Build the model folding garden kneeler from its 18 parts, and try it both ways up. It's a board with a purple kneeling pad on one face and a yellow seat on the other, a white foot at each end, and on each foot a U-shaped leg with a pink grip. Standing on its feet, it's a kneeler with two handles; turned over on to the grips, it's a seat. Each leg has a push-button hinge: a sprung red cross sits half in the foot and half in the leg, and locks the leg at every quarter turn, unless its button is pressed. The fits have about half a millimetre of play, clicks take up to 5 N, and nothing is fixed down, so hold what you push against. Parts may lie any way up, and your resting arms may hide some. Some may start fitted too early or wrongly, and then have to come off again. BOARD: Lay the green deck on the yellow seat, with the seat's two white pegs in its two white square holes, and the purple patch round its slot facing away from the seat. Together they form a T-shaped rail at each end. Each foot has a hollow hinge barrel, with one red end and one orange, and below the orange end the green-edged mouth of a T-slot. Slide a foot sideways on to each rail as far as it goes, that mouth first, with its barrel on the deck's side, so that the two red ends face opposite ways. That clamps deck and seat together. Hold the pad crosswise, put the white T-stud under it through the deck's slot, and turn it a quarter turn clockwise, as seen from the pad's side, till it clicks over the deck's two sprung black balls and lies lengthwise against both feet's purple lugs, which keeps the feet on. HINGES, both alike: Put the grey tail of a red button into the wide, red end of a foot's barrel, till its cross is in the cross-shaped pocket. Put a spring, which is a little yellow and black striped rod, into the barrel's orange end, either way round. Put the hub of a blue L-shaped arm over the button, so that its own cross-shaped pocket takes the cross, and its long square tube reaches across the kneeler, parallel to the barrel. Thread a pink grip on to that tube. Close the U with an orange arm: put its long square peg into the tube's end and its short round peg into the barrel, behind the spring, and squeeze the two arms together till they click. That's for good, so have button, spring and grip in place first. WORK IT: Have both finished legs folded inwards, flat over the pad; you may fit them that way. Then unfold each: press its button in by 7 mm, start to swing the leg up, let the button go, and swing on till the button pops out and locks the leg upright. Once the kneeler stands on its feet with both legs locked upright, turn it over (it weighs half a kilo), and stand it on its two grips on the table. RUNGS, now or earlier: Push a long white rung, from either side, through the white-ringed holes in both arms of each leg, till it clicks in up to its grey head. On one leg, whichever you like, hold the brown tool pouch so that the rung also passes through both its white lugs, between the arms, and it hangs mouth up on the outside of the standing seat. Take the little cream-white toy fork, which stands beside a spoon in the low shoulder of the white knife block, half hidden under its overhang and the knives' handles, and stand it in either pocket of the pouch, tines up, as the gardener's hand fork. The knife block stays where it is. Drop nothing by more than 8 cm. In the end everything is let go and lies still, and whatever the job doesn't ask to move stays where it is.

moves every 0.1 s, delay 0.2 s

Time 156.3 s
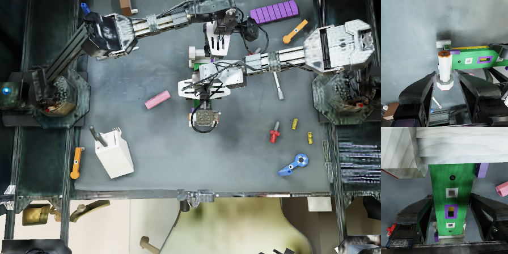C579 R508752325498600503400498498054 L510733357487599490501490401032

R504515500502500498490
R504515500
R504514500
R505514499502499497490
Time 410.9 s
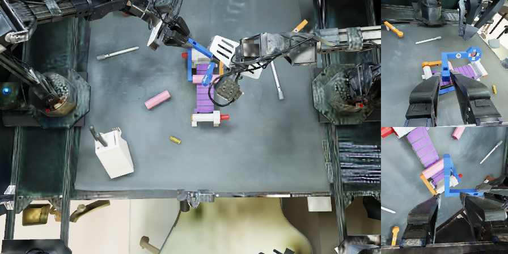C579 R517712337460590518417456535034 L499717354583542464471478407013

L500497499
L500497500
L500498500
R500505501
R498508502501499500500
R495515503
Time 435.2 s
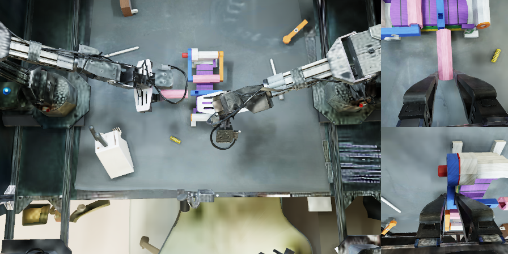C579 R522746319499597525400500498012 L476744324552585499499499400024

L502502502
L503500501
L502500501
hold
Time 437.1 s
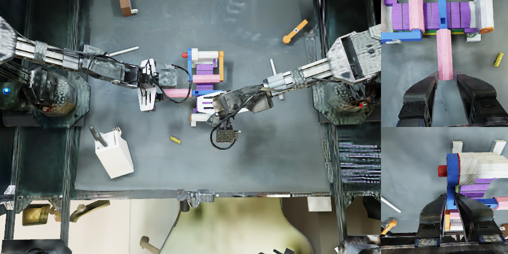C579 R522746319499597525400500498012 L479745325552585499500499400024

L505500499
L506501500
L507500500
L508500500
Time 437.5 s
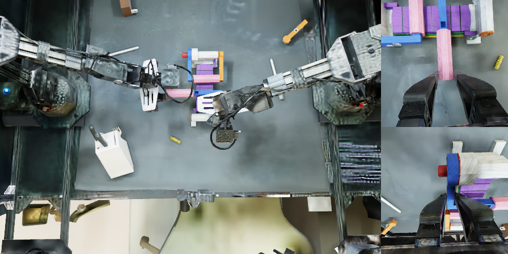C579 R522746319499597525400500498012 L481745325552585499500499400024

L508500500
L508500499
L508500499
L507500499
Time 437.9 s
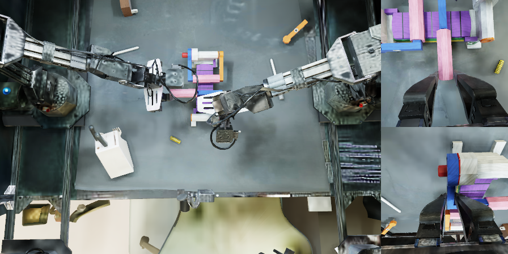C579 R522746319499597525400500498012 L484745325552585500500499400024

L506499500
L506500500
L507500500
L508499499
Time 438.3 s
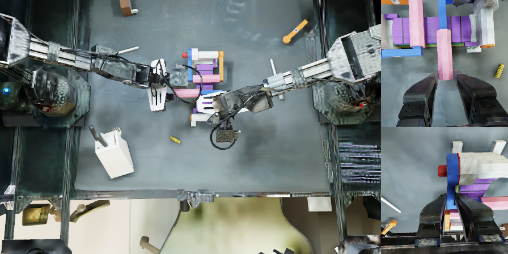C579 R522746319499597525400500498012 L486745325552585500500500400024

L507499499
L507500499
L506500500
L507499500
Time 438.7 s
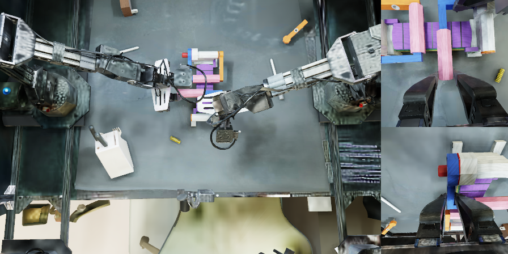C579 R522746319499597525400500498012 L489745325552585500500500400024

L507499500
L507500499
L508499499
L507500499
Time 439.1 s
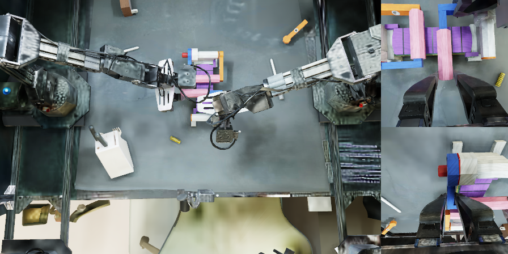C579 R522746319499597525400500498012 L492745325552585500500500400024

L506500500
L507499500
L507499499
L507499499
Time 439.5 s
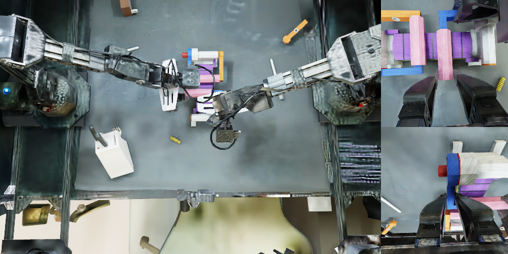C579 R522746319499597525400500498012 L495745325552585500500500400024

L507499499
L508499499
L506499499
L506500499
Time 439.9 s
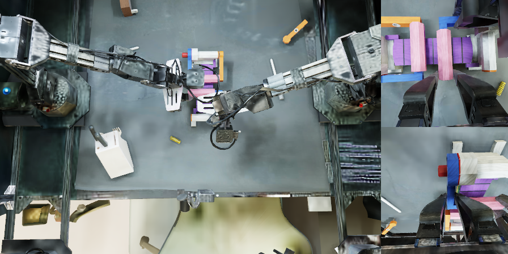C579 R522746319499597525400500498012 L498745325552585500500500400024

L506499499
L504500499
L502499499
hold
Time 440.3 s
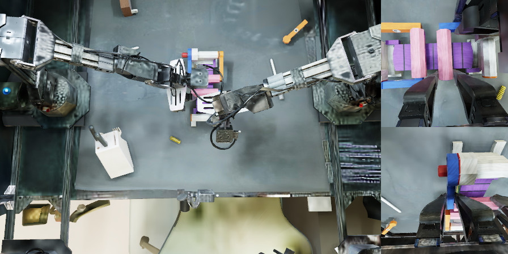C579 R522746319499597525400500498012 L500745325552585500500500400024

hold
hold
L501499499500501499514
L500499499500501500511
L500500499500500500508
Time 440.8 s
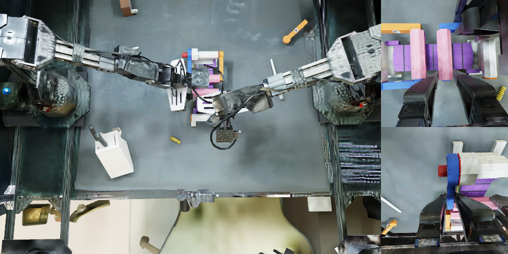C579 R522746319499597525400500498012 L500745325552585500500500400025

hold
hold
hold
L497494499
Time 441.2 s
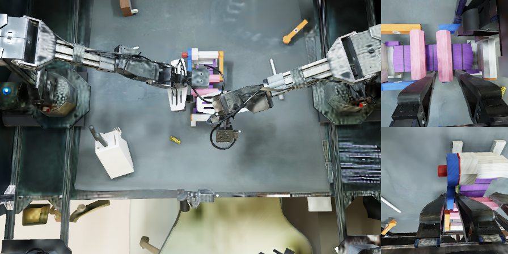C579 R522746320499597525400499498012 L501745325552585500500500400034

L493491500
L487480500
L480472501
L470473498499502499500
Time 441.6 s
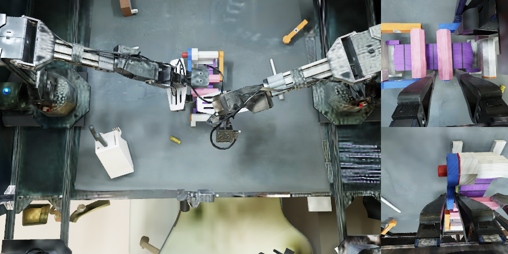C579 R522746320499597525400499498012 L500744325552586500500500400034

L463477496500504500500
L462481495500504501500
L461486490500506501500
L460488485500508501500
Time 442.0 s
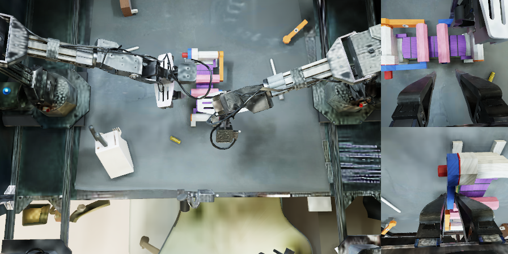C579 R522746320499597525400499498012 L491734325553585499498499400034

L459489482500510501500
L470494486500507502500
L471496484500508502500
L469497479501510502500
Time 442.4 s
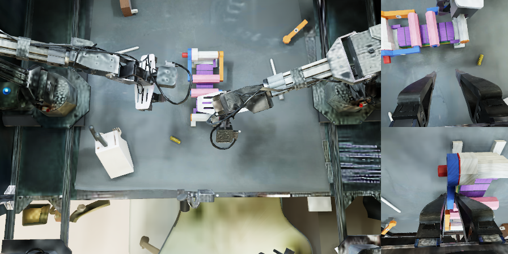C579 R522746320499597525400499498012 L479729320553585494490500401034

L464496473501512502500
L473499480500509502500
L478503477501510502500
L479506472501512503500
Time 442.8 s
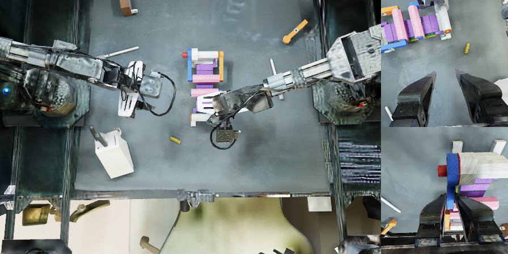C579 R522746320499597525400499498012 L470725313552585489479500402034

L478506466501515503500
L492512466501516503500
L506518468501516503500
L512519474501513502500
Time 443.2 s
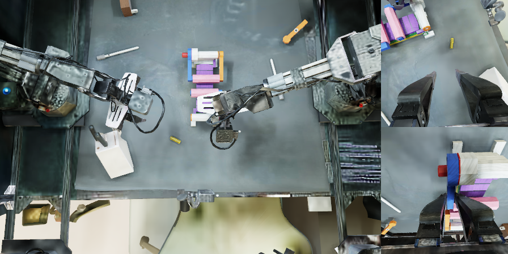C579 R522746320499597525400499498012 L465725303549585482465500406034

L518521482500508501500
L522526489500505501500
L523528493500503501500
L516519497
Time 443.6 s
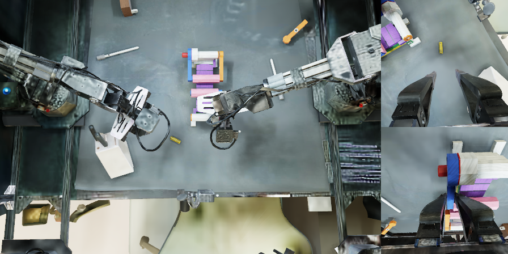C579 R522746320499597525400499498012 L469732295544587476452500412034

L510517499
L507518500
L505520500
L502519501
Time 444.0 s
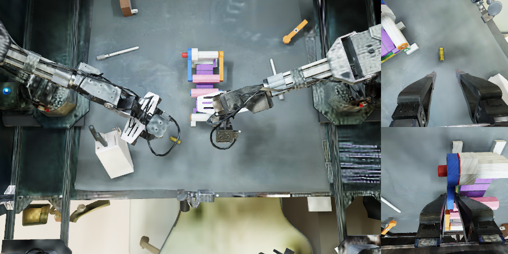C579 R522746320499597525400499498012 L474739294543587475450500414034

L499518502
L498517502
L497514503
L498514502
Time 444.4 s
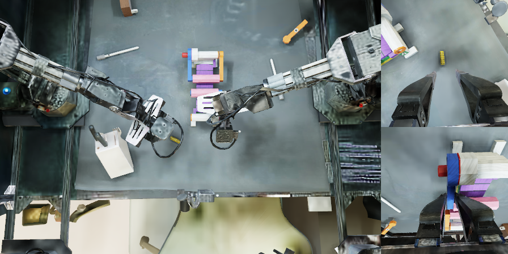C579 R522746320499597525400499498012 L477743293544586475450500414034

L498514502
L499514501
L498512502
L497509502
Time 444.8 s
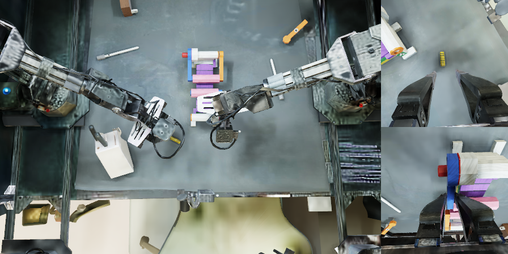C579 R522746320499597525400499498012 L477746293544586475450500414034

L496507502
L496506502
L496506502
L496505502
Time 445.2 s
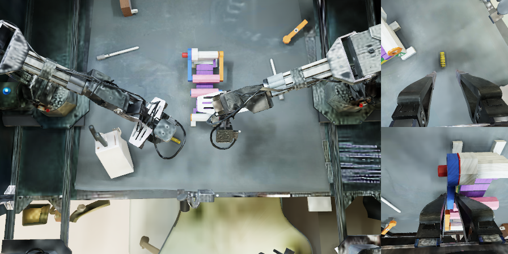C579 R522746320499597525400499498012 L478747293544586475450500413034

L498503502
L499502501
L499501501
hold
